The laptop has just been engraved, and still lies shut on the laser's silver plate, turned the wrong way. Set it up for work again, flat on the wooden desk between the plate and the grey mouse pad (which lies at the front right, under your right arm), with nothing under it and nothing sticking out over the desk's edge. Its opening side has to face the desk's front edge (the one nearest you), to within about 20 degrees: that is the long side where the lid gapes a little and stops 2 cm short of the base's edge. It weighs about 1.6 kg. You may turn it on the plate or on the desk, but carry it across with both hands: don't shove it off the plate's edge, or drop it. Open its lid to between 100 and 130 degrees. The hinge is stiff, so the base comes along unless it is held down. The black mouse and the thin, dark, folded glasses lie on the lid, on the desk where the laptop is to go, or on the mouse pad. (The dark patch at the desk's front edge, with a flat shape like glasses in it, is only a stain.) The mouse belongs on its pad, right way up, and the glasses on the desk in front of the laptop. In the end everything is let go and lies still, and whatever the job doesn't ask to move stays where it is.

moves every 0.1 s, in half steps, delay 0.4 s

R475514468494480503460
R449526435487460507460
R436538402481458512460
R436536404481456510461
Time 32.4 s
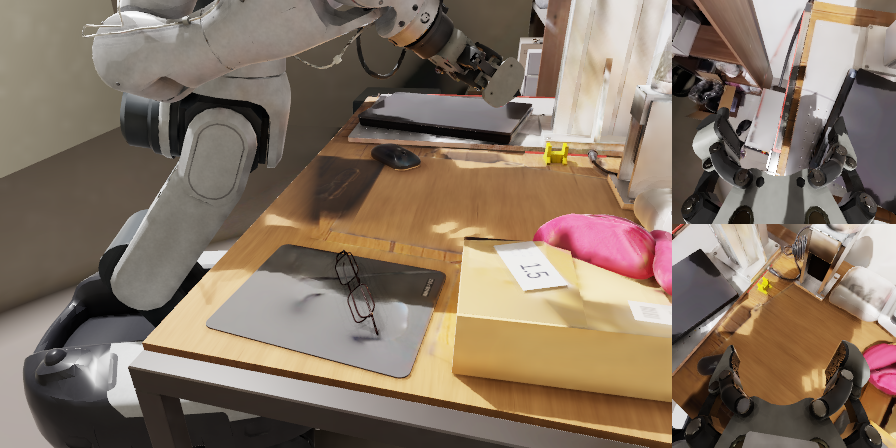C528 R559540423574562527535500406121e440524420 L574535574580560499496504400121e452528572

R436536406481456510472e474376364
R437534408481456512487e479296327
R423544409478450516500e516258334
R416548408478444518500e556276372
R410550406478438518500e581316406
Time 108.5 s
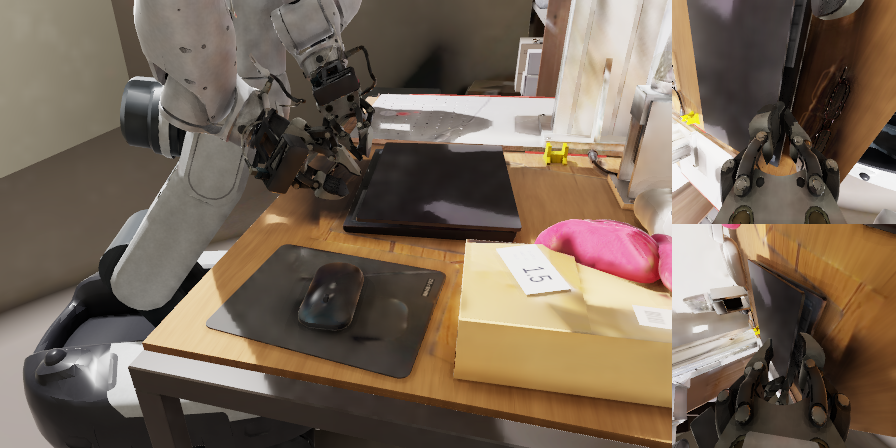C528 R510568409584554490446584503031e472471369 L515571441536581454408540499000e520489538

hold
R503508506 L509514505
R507516511502502502500 L517528510498502500500
R507518511 L513528511e492530523
R509516505 L505520506e487532515
R506514501 L494512499
R504512502 L496510498
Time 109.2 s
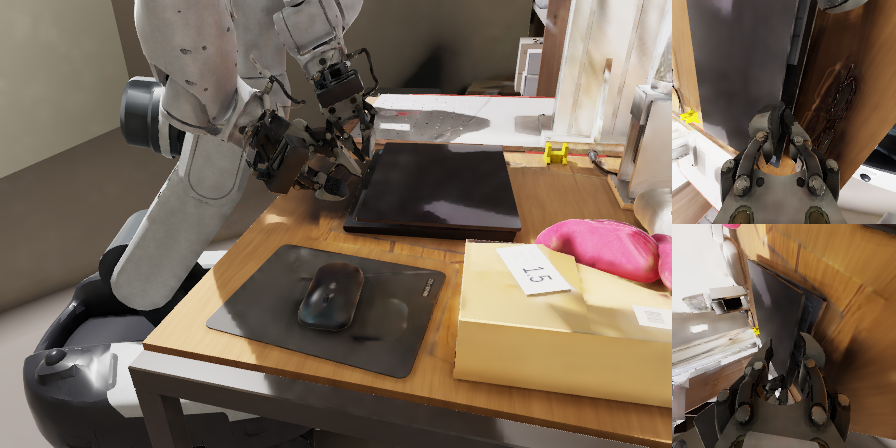C528 R511569409583554490446584503031e472472369 L516573442537581454409541499000e520490539

R502506504 L500508500
R500504502 L498506500e489520509
L498506498e487524511
L498508500
L498508500
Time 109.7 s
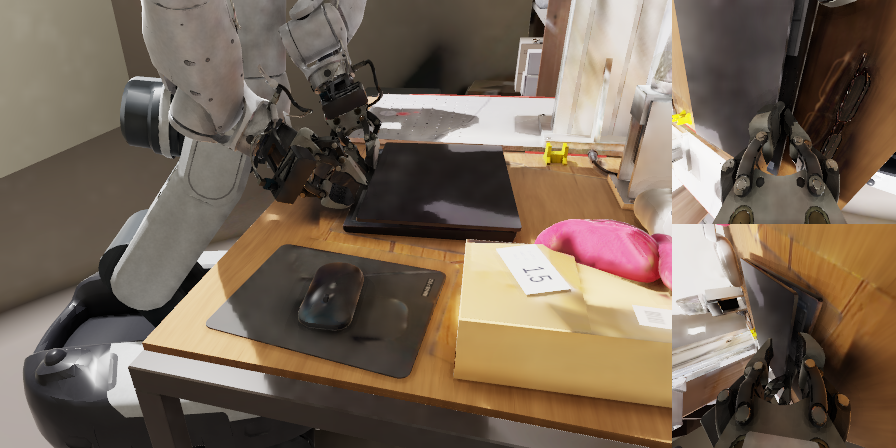C528 R512572410583555490446584504031e471475370 L518577443536581454409540499000e518495541

R500500500 L500500500
L500500500
L500492500
L500490500
L500492498
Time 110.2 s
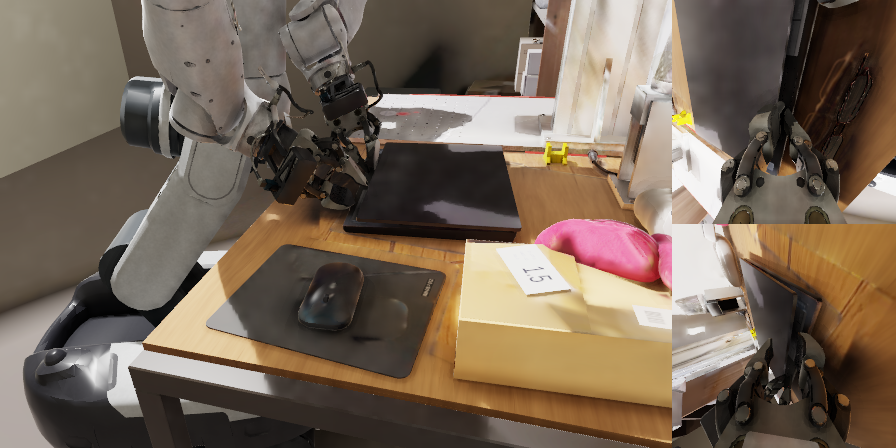C528 R512572410583555490445584504031e471475370 L518577443537580453409541499000e517497543

hold
hold
hold
R502502502 L500500500
R504504502498500500500
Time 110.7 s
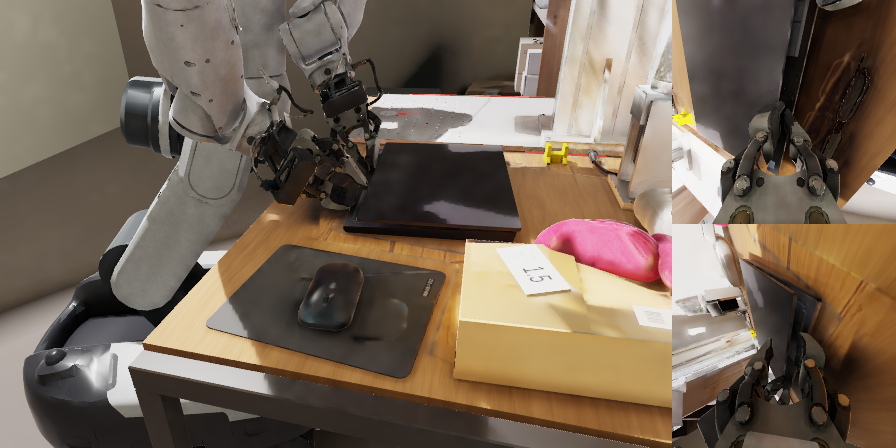C528 R512572410583555490445584504031e471475370 L518576443536581453409541499000e517497543

R504504502 L500502500
R504504502 Le491516507
R508504499 L500504500e489520509
R512504499 L498506500
R512502497 L498504500
R512500497
R512500497
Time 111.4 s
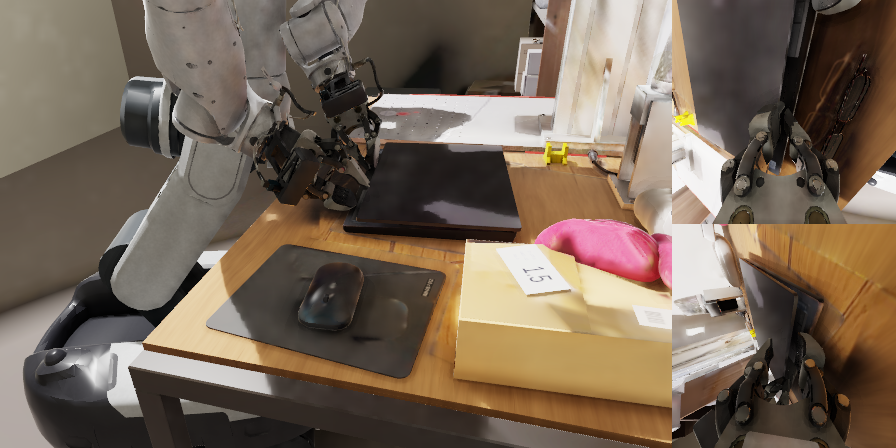C528 R513573410583555490445584503031e471475370 L518576443536581453409541499000e517498543

R512500497 Le489518509
R508496497 Le487520509
R508490499500498498500
R510476499500494498500
R510466501502492498500
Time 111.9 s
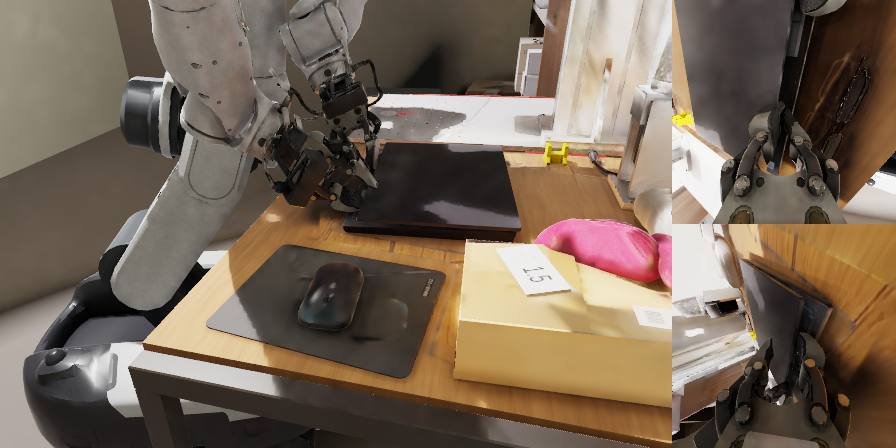C528 R516573410583555490445584504030e472475370 L518577443536581453409541499000e516499544

R510458503502490498506
R510456503502488498506
R512480503502492498500 Le487518509
R514504503 Le487520509
R518514502
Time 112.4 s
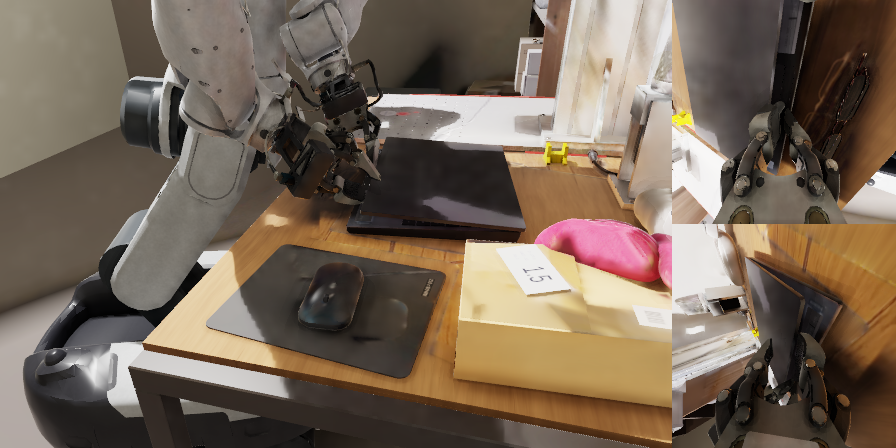C528 R517569409583555493445583502033e473470369 L518577443536581453409540499000e515501545

R520514500
R514506501
R506502499
hold
hold
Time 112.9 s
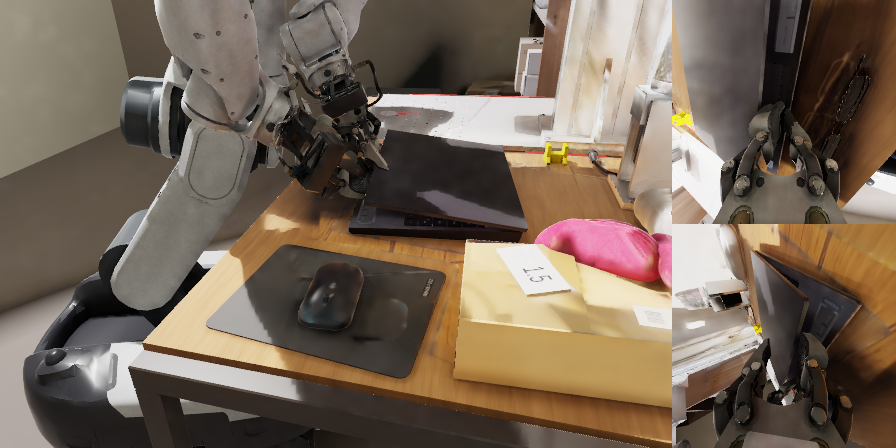C528 R520568409584555497445584501038e475467369 L517577443536581453408540499000e513503546

hold
hold
hold
R504498498 L502496500
R506496495500496500500 L502490500
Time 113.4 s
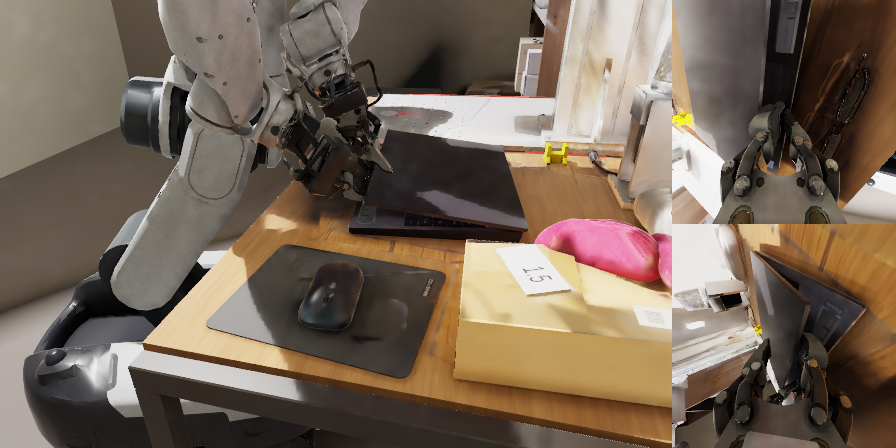C528 R521568409584554497445584500038e474467369 L518577443536581453409540499000e513504546

R508498495 L504492500
R510502495 L508496497
R510500495 L506500499e492510505
R506500497 L504502500e488514505
R504494500 L498506500
R504490500500498500500 L500504500
R508480499500494500500
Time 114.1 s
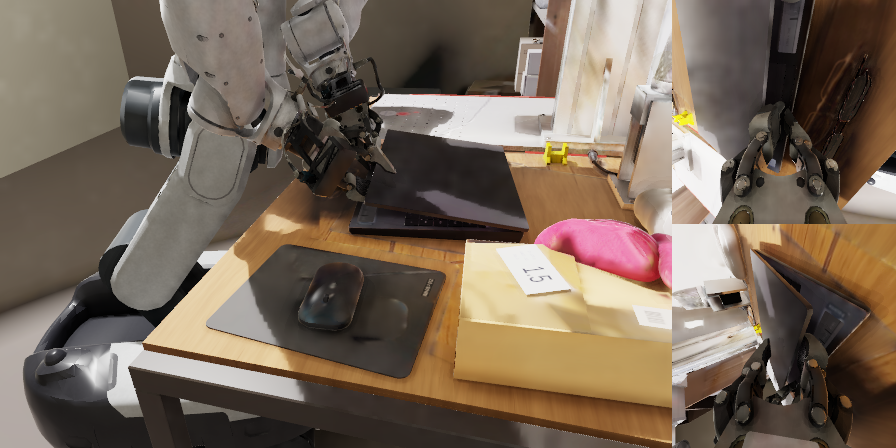C528 R522568409584555498445584500038e475466369 L518576443536581453409541499000e513504546

R510472499500492500500
R518452500502488498507
R524434502502484498507
R538416502500478500510 Le490512505
R546406501498474502506 Le488514505
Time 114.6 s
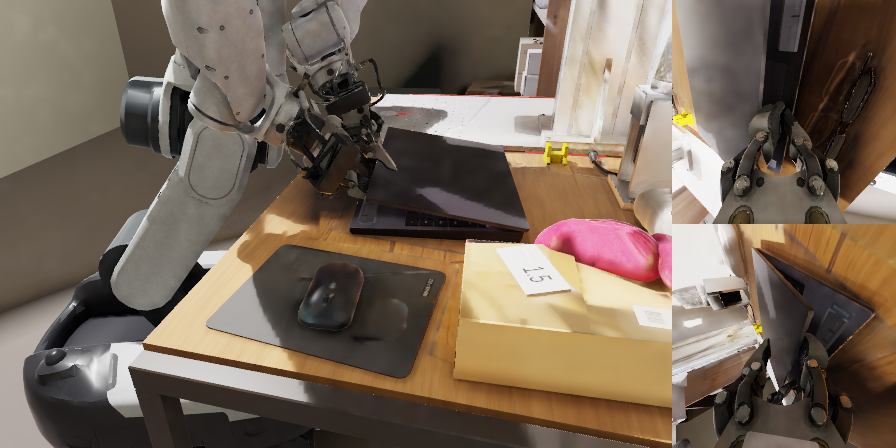C528 R522567409583555500445583499038e475464369 L519577443536581454409540499000e512505547

R564396500496470502509
R576396498496466504506e496354563
R590400497494464503510e470378561
R602402492496468498507
R607418489494476501510
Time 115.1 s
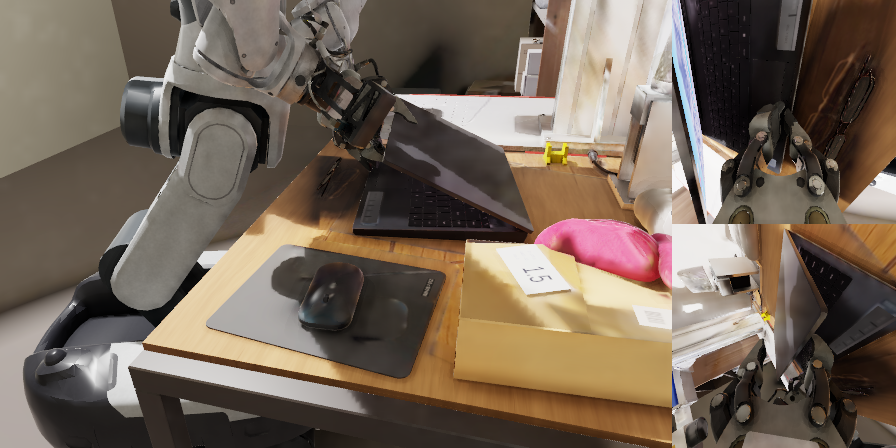C528 R529550409580558515442581491052e482440374 L519577443536581453408540499000e511507548

R609432485490482503506
R613446485490486505510 Le488512505
R615456485491488507507 Le488512505
R613472485491490509509
R609486485493494509506e538534482
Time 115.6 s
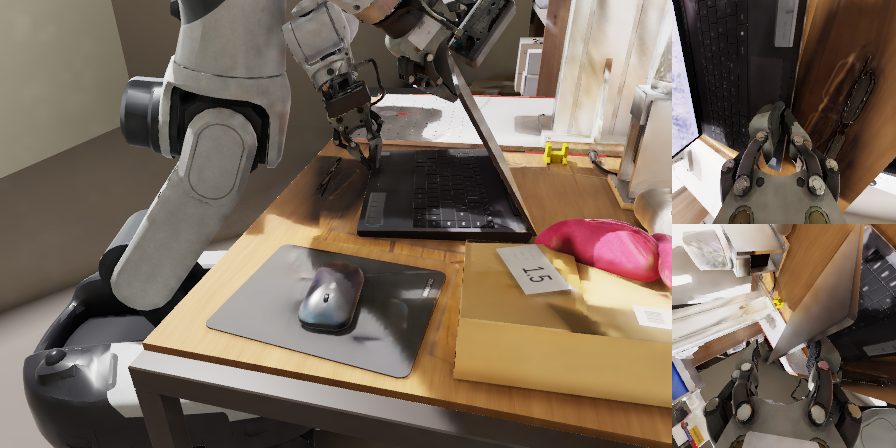C528 R549531409568565533440576474068e481417386 L519577443536581453409540499000e510507548

R601498486493498509507e544542480
R595506487493500507500
R573510489495500507500
R555514490497500506500
R534512495
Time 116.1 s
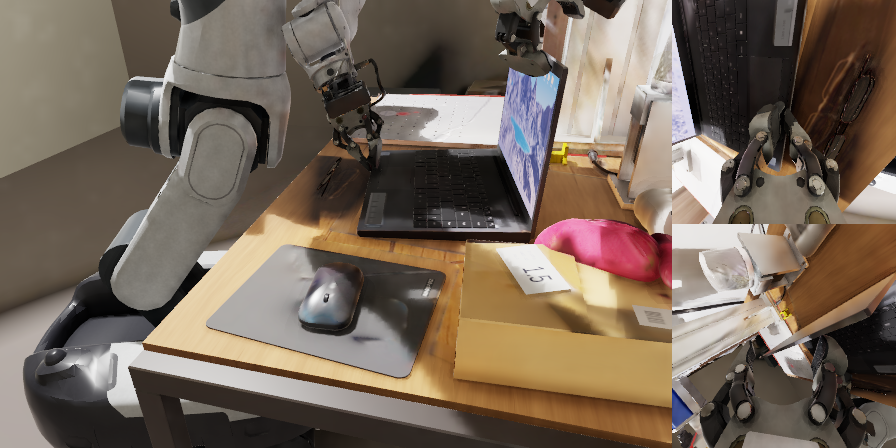C528 R575524406558574534436567464083e486418386 L519577443536581453408540499000e509508548

R520508496 Le490510503
R508506497 Le490510503
R504504498
hold
hold
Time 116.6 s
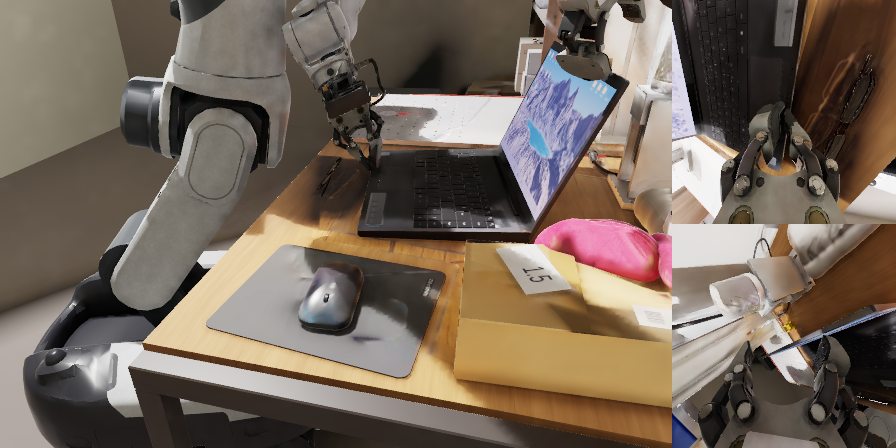C528 R590526404554578532433563461086e496424385 L519576443536581453409541499000e509508548

hold
R480494498 L504482500
R457486496 L506462499
R437478488 L521446510499498506540
R430474479 L537440526499498514540
R416470466 L556438541502496520540
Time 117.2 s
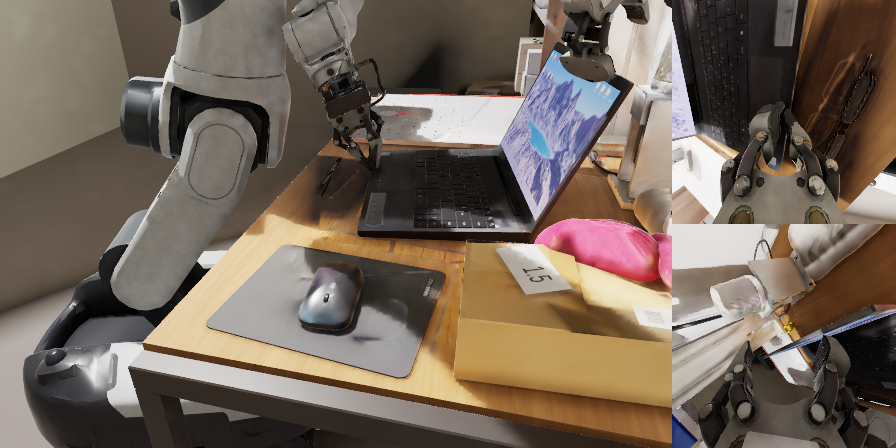C528 R590526404555578532433563461086e496424385 L519576443536581454409540499000e508509549

R407468455 L561436546502496522530e523482546
R441480468e446478505 L563436548502494524517e520480544
R481492486e474496499 L563438548500494524507
L543458526499496512500
R496502500 L519484508
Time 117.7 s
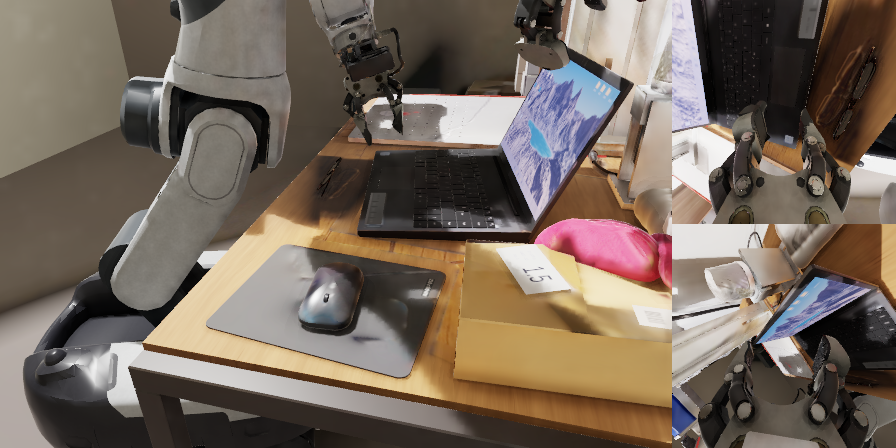C528 R573521399554577532433563461086e485417386 L526564449526586456404529499048e513505555

hold
R496502500
hold
hold
hold
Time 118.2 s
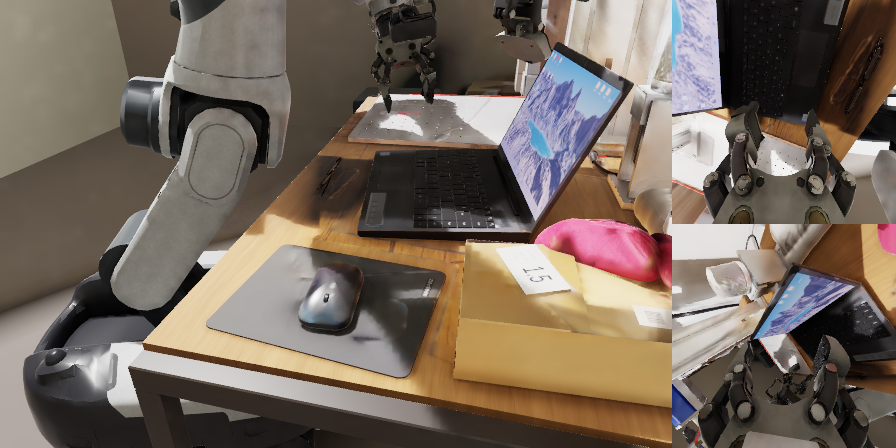C528 R569519396555577532433563461086e479415387 L535555457517589457401516496059e517501562

hold
hold
hold
hold
hold
